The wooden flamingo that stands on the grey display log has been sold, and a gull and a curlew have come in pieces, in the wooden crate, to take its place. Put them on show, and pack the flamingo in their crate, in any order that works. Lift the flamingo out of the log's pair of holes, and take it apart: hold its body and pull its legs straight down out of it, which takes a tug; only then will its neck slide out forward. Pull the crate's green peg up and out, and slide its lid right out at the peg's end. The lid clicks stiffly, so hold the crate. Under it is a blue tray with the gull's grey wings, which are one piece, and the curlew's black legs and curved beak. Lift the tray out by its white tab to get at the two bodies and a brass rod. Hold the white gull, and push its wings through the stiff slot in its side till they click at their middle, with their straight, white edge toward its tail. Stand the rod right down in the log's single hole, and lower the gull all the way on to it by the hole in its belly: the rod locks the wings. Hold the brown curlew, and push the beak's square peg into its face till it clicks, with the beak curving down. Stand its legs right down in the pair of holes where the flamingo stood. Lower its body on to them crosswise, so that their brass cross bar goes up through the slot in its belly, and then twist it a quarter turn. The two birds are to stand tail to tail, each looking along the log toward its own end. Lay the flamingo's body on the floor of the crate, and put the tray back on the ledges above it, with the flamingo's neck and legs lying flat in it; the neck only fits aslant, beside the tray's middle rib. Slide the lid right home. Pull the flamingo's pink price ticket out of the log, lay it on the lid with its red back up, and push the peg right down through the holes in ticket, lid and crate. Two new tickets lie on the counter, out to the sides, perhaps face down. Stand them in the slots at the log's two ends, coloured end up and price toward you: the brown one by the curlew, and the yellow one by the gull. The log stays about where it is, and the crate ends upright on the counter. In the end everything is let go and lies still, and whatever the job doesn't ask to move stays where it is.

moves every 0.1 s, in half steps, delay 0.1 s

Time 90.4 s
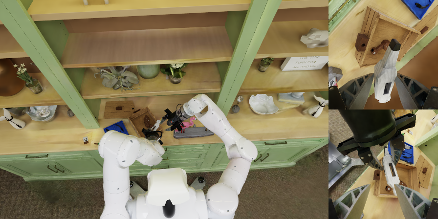C557 R494765390439579499444458571044e589727333 L476778390492567574427446541034e459656312

L516494493501518508490
Re505482502 L516496493503516507490e497498497
Re507480501 L511498495502510504490e490500502
R503502503 L510500493501508502490
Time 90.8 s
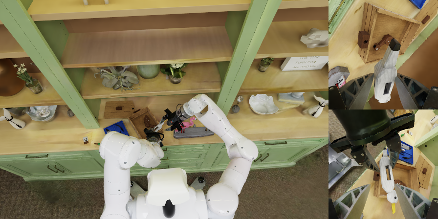C557 R494765390439579499444458571044e589725333 L479777389498565576434442548034e460655311

L511498495502510504490
L513496494502512504490
L509496496500510504490
L505498496500508504490
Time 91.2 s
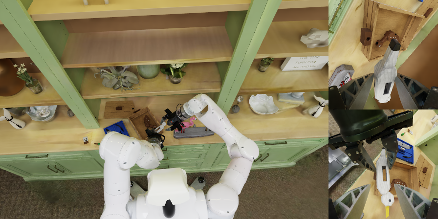C557 R494765390439579499444458571044e590724333 L482776388502565576439440552034e460654311

L505498498502508504490e490500502
Le489502505
hold
hold
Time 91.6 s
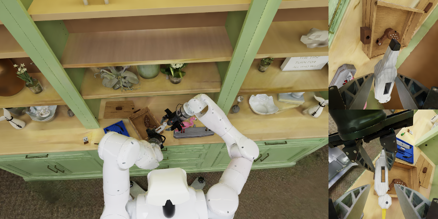C557 R494765390439579499444458572044e590724333 L483775388504564577442439554034e459654310

hold
R495508498500500500493
R490516498502500499493
R485526496
R482528495
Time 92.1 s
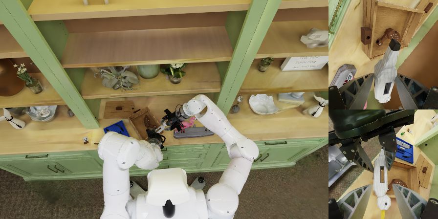C557 R493766391439579500444457571038e589725334 L483776387504564577442439554034e459654311

R487522495
R489518496501500497500
R490516498
R489516496
